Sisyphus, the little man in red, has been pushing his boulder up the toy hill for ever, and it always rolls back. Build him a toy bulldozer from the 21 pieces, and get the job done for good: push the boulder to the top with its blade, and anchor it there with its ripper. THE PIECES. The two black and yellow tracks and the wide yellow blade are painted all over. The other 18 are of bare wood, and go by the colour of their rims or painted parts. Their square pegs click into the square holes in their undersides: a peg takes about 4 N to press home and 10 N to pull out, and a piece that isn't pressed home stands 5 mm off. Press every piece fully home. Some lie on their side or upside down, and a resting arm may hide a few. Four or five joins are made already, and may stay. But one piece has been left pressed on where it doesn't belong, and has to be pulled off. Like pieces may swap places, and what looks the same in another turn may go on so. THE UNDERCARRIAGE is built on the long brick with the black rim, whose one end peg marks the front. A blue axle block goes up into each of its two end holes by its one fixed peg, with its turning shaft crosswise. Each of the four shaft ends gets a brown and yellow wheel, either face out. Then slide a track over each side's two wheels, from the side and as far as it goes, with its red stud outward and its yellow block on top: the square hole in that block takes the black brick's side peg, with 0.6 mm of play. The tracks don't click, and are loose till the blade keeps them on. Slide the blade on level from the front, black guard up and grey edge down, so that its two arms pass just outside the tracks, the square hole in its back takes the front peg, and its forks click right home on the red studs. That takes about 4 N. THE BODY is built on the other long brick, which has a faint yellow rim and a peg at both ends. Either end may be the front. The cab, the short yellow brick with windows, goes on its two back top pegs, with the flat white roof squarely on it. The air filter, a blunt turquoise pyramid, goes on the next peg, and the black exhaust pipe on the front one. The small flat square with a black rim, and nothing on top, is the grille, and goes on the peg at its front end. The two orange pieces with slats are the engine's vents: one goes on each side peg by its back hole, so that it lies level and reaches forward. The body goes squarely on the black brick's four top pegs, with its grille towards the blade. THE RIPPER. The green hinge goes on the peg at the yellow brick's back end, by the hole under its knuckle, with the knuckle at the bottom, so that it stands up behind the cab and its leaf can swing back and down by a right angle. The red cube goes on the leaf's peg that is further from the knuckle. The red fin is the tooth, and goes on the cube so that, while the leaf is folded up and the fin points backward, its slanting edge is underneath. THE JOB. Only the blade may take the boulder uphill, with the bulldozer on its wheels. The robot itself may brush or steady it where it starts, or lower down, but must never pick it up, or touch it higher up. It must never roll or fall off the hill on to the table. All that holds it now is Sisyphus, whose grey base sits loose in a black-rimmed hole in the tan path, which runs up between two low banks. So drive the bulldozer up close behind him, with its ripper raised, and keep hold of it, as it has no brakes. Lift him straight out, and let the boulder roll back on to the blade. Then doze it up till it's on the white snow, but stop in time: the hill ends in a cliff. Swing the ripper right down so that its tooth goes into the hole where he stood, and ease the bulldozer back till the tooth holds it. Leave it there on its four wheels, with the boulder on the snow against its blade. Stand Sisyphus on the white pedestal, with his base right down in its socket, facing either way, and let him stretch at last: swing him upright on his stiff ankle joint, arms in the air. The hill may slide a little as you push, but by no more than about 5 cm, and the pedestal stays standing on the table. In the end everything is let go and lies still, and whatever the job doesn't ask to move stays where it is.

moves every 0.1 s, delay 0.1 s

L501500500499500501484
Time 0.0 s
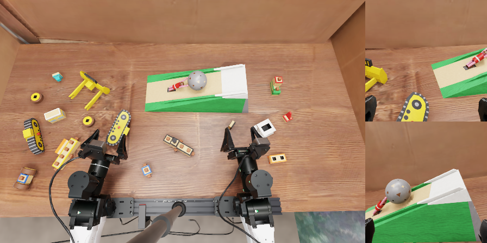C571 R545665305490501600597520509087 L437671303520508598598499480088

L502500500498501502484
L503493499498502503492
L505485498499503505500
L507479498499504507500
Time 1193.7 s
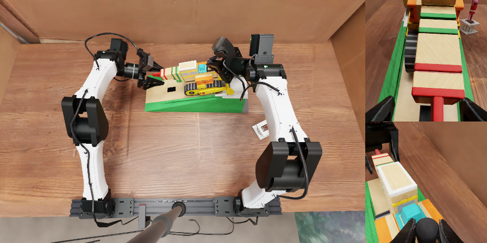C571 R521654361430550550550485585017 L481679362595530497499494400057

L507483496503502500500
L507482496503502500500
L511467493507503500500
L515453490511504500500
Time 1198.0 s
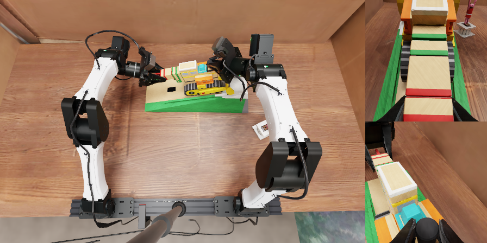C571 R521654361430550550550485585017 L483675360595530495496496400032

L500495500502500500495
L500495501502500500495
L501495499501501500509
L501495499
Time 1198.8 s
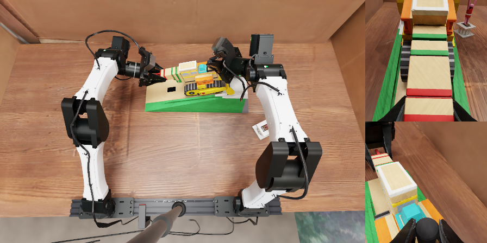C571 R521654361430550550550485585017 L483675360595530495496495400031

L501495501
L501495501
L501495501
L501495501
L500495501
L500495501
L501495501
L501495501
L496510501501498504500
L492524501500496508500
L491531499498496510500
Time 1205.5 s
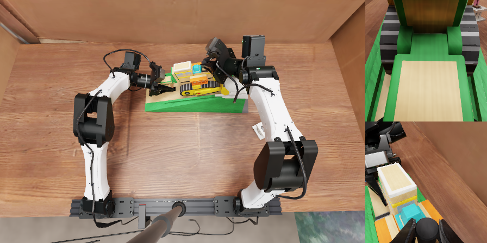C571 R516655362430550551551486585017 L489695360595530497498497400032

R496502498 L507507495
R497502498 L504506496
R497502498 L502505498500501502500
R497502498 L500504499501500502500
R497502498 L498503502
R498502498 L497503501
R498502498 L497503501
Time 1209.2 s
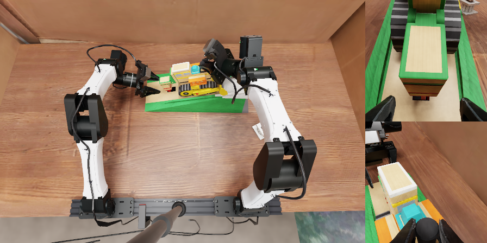C571 R514656361430550550550485585017 L475693360594533495497494400056

L489489504504499497500
L490489504503499497500
L493489504503500497500
L495491504503500497500
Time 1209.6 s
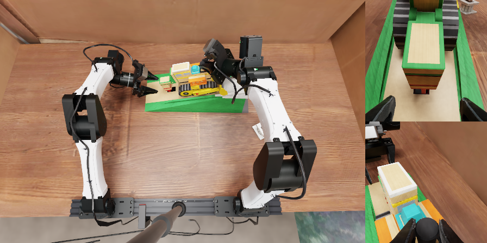C571 R514656361430550550550485585017 L473692360594533495497495400056

L496492504504499497500
L497492504503499497500
L497492502502499497500
L497492502501499497500
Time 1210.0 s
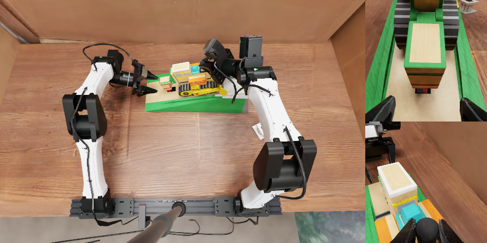C571 R514656361430550550550485585017 L473692360594533495496496400056

L497492502501499497500
L497492502501499497500
L497492502502499497500
L497492502502499497500
L497492502501499497500
L497492502501499497500
L497492502502499497500
R501497502501501500523 L497492502502499497500
R502494504502501500523 L497492502501499497500
R503492502502501500518 L497492502501499497500
R497488497503498500500 L497492502502499497500
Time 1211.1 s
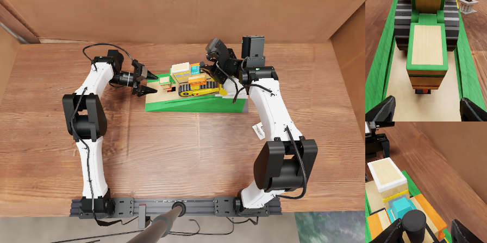C571 R517657362432551552553486584039 L473692360594533495496497400056

R499484492504498500500 L497492502501499497500
R503481489505498500500 L497492502501499497500
R507475485506497500500 L497492503501499497500
R511469482507497500500 L497492502501499497500
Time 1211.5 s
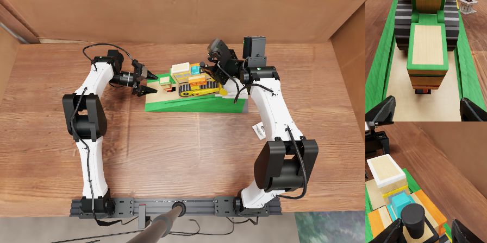C571 R519657362433553552554488583039 L473692360594533495496497400056

R513462479509496500500 L497492503502499497500
R508457476510493500500 L497492503502499498500
R506452471511491500500 L497492502501499497500
R506447469512491500500 L497492502501499497500
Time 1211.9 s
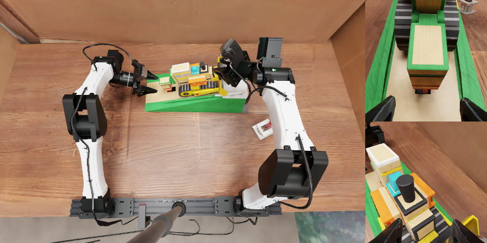C571 R529654357436555554559490580039 L473692360594533495496496400056

R503447463513490501500 L497492503502499498500
R499450458513490501500 L496492503502499498500
R493458453511490501500 L496492503501499498500
R489467453509490502500 L497492503501499498500
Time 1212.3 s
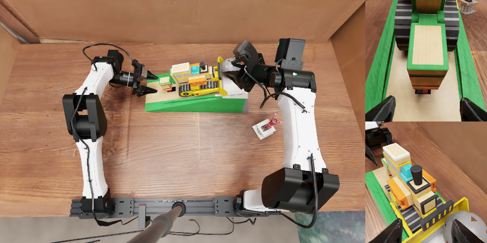C571 R535644348437555555559487580039 L473692360594533495496496400056

R485478460507490502500 L497492503502499498500
R485487465505491502500 L497493503502499497500
R484492468504491502500 L497493503502499497500
R485492469504492502500 L497493502501499498500
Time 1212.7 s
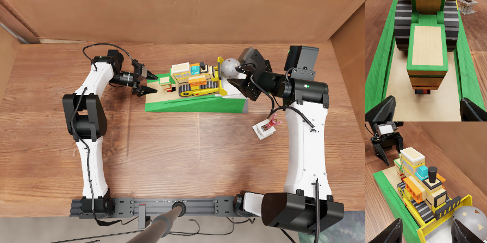C571 R536639338436554555557485581039 L473692360594533495496496400056

R484490473505492502500 L497493502501499498500
R484489475506492503500 L497493503502499497500
R484491477505492503500 L497493503502499497500
R484491478505492503500 L497493503501499498500
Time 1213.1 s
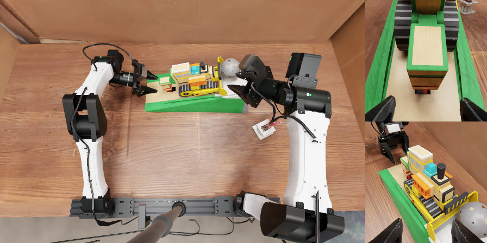C571 R536639333436554555557485581039 L473692360594533495496496400056

R484492480505492502500 L497493502501499498500
R485495485503492502500 L497492503502499497500
R486498488502492503500 L496493503502498497500
R486499491502492503500 L497493503501499498500
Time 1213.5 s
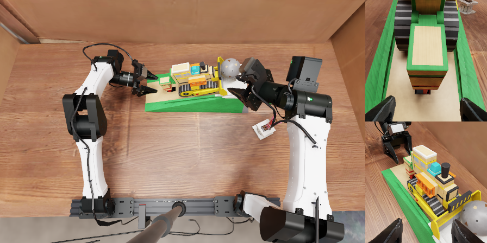C571 R535638331436554555557485581039 L473692360594533495496497400056

R486498492503492503500 L497493501
R486498492503493503500 L496493501
R486498492503493503500 L497492503502499498500
R486498491502493503500 L497493503502499497500
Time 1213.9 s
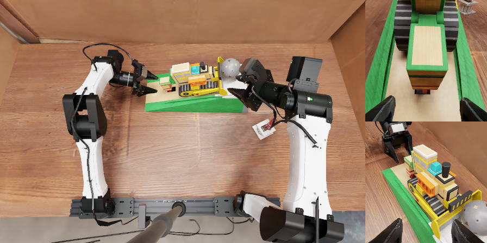C571 R536639331436554555557485581039 L473692360594533495496496400056

R486497492503493503500 L497493503502498497500
R486497492503493503500 L497492503501498498500
R486497492503493503500 L496493501
R486497492503493503500 L497493499499499498500
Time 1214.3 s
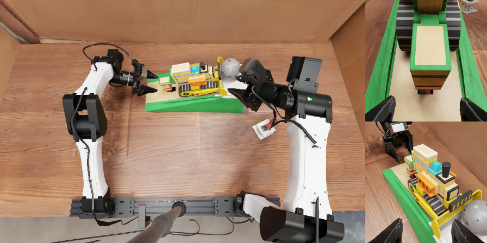C571 R536639331436554555557485581039 L473692361594533496496498400056

R486497492503493503500 L496493499
R486497492503493503500 L496492500
R486497492503493503500 L497492500
R487496492503493502500 L496493501
R490495494503495501500 L496492501
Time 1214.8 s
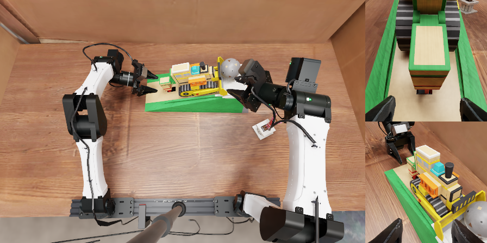C571 R535639330434553553556487582039 L473692360594533495496498400056

R492495495503496500500 L497493501
R493496495502497500500 L496492501
R493496495502497500500 L497492501
R494496496502497500500 L497492501
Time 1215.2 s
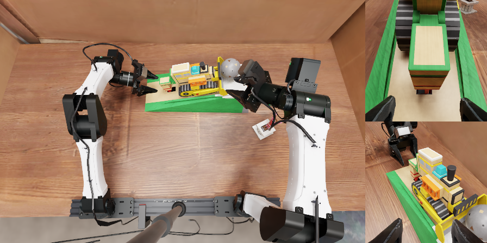C571 R534639330433552553554486583039 L473692360594533495496498400056

R494497496 L497492501
R494497496 L497492501
R494497496 L496492501
R494497496 L497493501
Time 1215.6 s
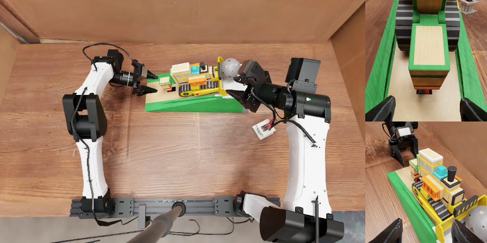C571 R534639330432551553554486583039 L473692360594532495496498400056

R494497496 L497493501
R495497496 L499493500
R497498497 L499494500
R499499498 L499494500
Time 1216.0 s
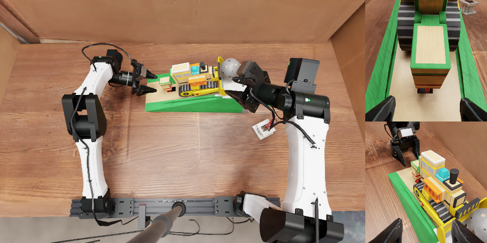C571 R533638329432551552553485584039 L472692361595532496496498400056

L499494500
L499494500
L499494500
L499494500
L499494500
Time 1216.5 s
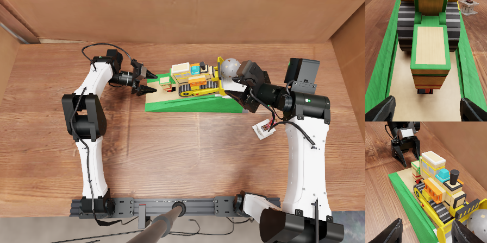C571 R533638329431551552552484584039 L472691361595532496496498400056

L499495500
L499495500
L499495500
L500496500
L500496500
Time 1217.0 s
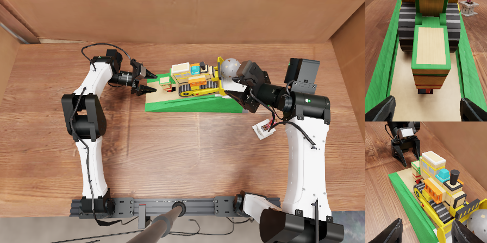C571 R533638329431551552552484584039 L472691361595531496497498400056

L500496500
L500496500
L500496500
L500496500
